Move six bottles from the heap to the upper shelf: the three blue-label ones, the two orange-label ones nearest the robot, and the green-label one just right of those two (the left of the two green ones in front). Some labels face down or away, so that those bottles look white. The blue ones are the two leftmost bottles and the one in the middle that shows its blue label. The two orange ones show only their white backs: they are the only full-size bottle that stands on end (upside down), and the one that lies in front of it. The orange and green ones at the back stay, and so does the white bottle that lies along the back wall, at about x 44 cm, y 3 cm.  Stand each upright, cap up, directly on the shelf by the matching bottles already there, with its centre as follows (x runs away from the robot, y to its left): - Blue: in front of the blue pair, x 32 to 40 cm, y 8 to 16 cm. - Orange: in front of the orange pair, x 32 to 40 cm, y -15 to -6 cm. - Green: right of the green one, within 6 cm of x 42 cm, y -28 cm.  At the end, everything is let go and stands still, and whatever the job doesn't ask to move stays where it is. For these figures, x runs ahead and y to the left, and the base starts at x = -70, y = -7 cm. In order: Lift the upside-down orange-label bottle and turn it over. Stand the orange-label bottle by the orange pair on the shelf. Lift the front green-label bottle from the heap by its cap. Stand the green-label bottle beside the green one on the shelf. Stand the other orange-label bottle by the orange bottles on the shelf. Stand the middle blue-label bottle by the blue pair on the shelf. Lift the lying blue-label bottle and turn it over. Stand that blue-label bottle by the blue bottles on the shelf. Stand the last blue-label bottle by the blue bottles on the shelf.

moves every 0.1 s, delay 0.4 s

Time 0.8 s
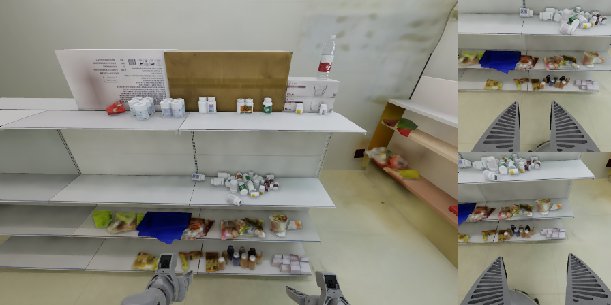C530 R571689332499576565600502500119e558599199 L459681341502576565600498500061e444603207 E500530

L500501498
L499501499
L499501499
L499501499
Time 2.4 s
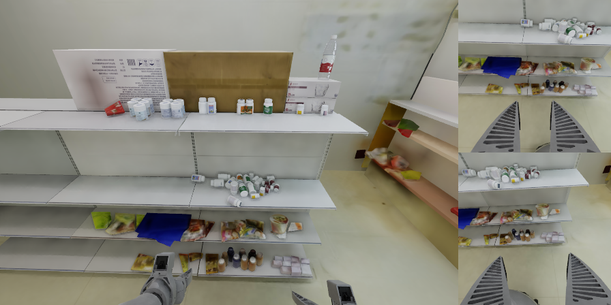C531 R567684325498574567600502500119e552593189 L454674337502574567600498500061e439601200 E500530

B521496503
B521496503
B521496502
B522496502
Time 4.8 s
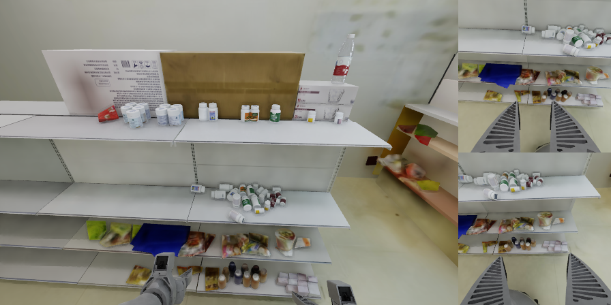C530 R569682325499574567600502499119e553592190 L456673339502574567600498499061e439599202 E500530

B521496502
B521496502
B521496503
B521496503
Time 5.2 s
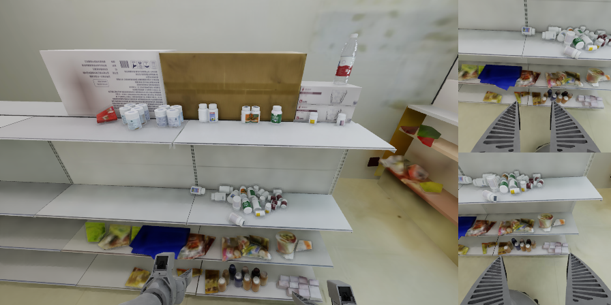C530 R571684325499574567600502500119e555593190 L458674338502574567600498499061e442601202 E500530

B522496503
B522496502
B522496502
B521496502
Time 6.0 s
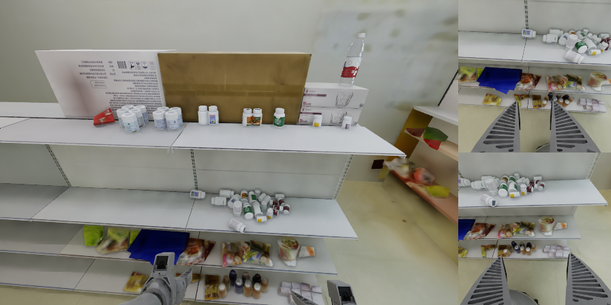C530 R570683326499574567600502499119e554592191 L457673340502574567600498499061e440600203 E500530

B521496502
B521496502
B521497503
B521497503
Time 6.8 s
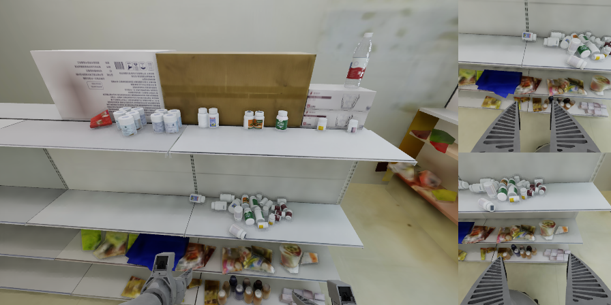C530 R571683328498574567600502501119e557592192 L458673339501574567600498501061e443600202 E500530

B521496503
B521496503
B521496503
B521496503
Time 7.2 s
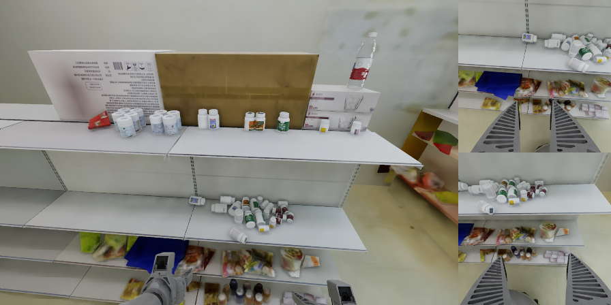C530 R571684325499574567600502499119e555594190 L458675339502574567600498499061e442601202 E500530

B521496502
B521496502
B521496502
B521496502
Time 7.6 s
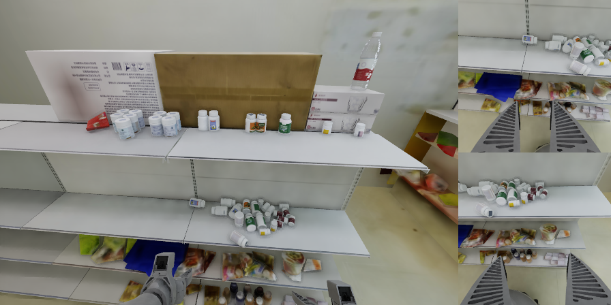C529 R568685331498574567600502500119e553595195 L454676343502574567600498500061e439602206 E500530

B521496502
B521496503
B522496503
B522496503
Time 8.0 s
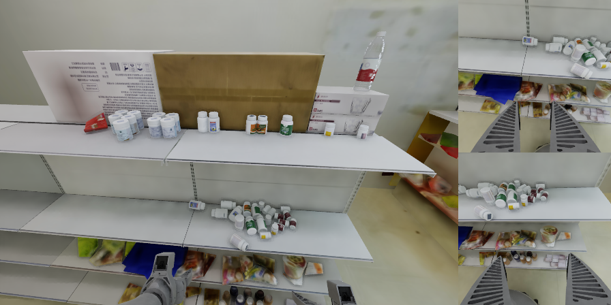C530 R569685323499574567600502499119e553595188 L455676336502574567600498499061e439602199 E500530

B522496503
B521496502
B521496502
B521496502
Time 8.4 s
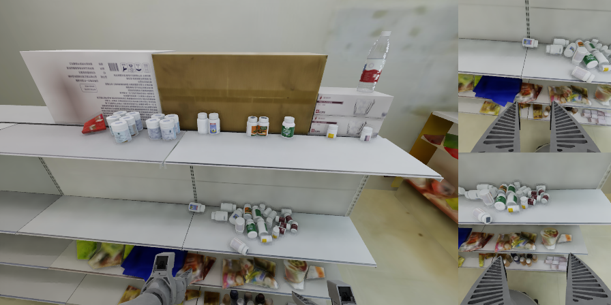C530 R571682327499574567600502499119e554592192 L458673340502574567600498499061e441600203 E500530

B521496502
B521496503
B521496503
B521496503
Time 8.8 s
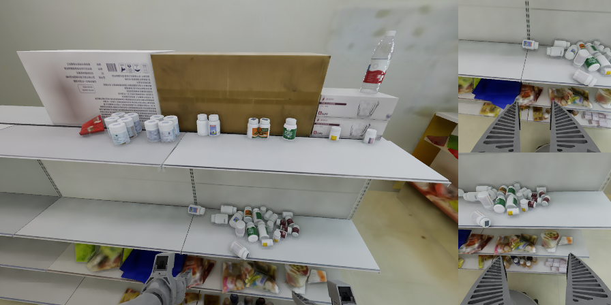C531 R573689323499574567600502499119e557599188 L460680337502574567600498499061e444607200 E500530

B521496502
B521496502
B521496502
B521496503
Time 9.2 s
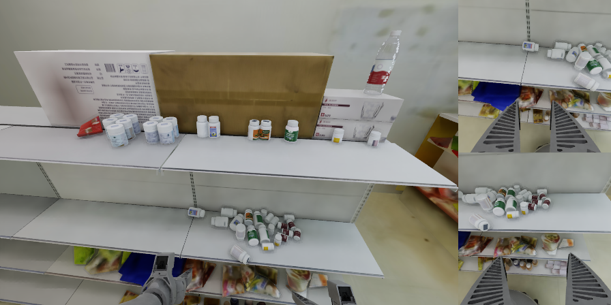C531 R574690326498574567600502500119e559599191 L461680339502574567600498500061e446607202 E500530

B521496503
B521496502
B521496502
B522496502
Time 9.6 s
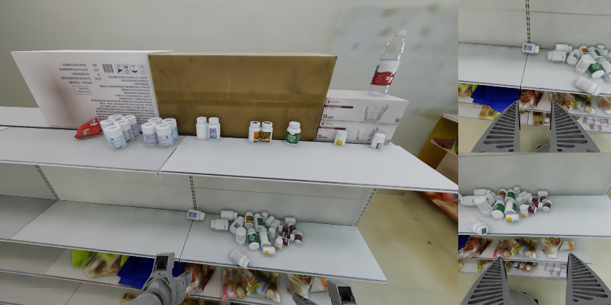C530 R570683325499574567600502499119e554593190 L457674338502574567600498499061e441600201 E500530

B522496503
B522496503
B521496502
B521496502
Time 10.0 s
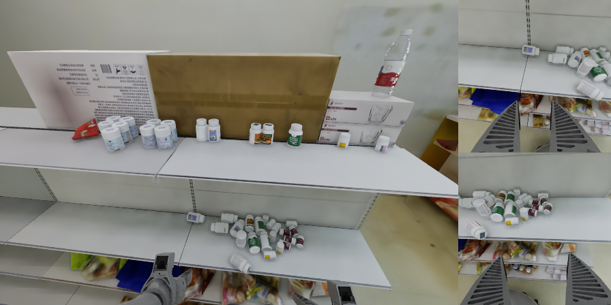C530 R572686324499574567600502499119e557596189 L459677337502574567600498499061e443603200 E500530

B521496503
B521496503
B521496502
B521496502
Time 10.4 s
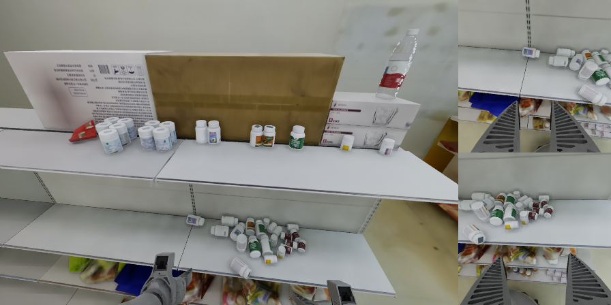C530 R571682326499574567600502500119e555592191 L458673340502574567600498499061e442600203 E500530

B521496503
B521496503
B521496502
B521496502
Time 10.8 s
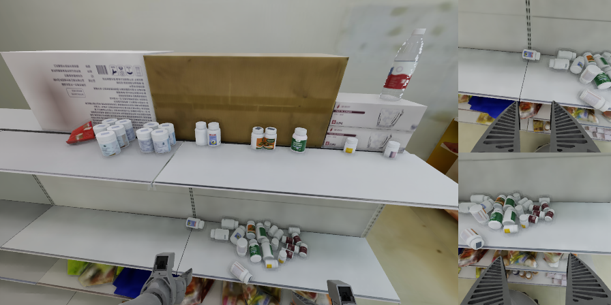C530 R569680322498574567600502500119e554589187 L456670335502574567600498500061e441597198 E500530

B521496502
B516497502
B511497501
B507498501
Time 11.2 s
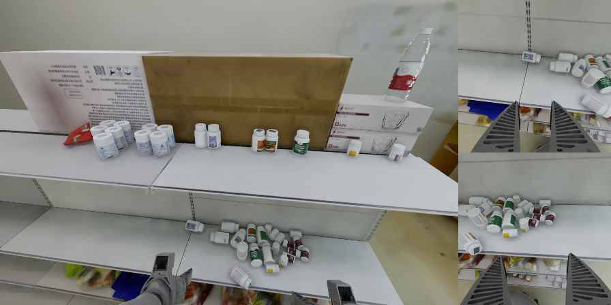C531 R572687330499574567600502500119e557597194 L459678343502574567600498500061e443604206 E500530

hold
hold
hold
hold
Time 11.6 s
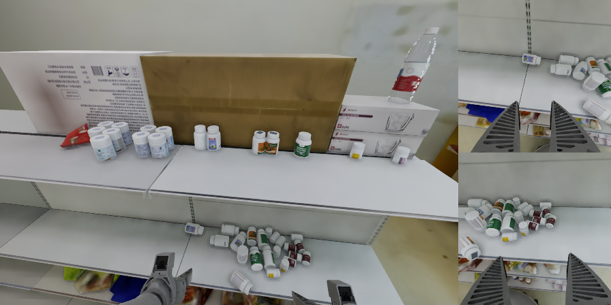C531 R570684326498574567600502500119e555594191 L457675338502574567600498500061e442602201 E500530

hold
L510503505502504501500
L521506511505507503500
L536509520508513504500
L546512526511517505500
L552513529514518503500
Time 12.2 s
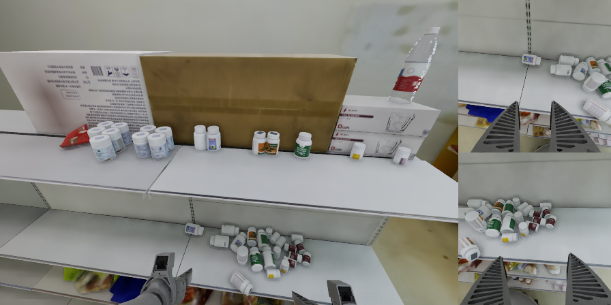C531 R570684326498574567600502500119e555594190 L457675338502574567600498499061e441602202 E500530

L556513529515517501500
L557513528515515497500
L557511528515514494500
L549508523512511492500
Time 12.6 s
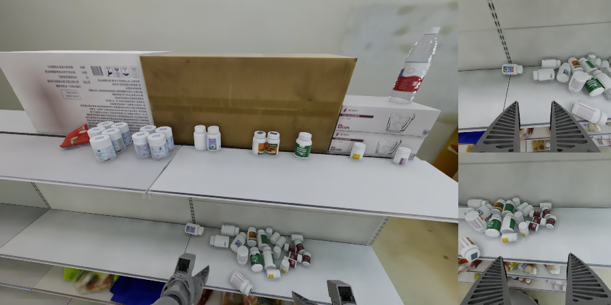C531 R570684326498574567600502500119e555594190 L474680346512566574598505480061e436603207 E500530

L542505520510509490500
L530502515507506492500
L522500512505504494500
L513498507503502497500
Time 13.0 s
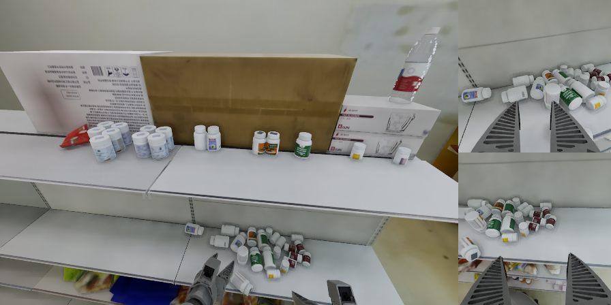C531 R570684326498574567600502500119e555594190 L497686357531549582592506461061e433607218 E500530

L505497504
L502497502
L502497501
L502497501
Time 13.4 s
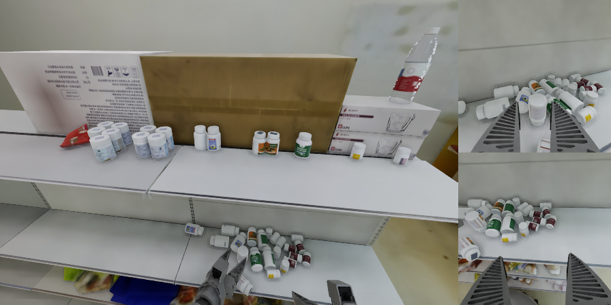C531 R570684326498574567600502500119e555594190 L508688361542538582589501454061e435609228 E500530

L501498501
L501498500
hold
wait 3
L507509508
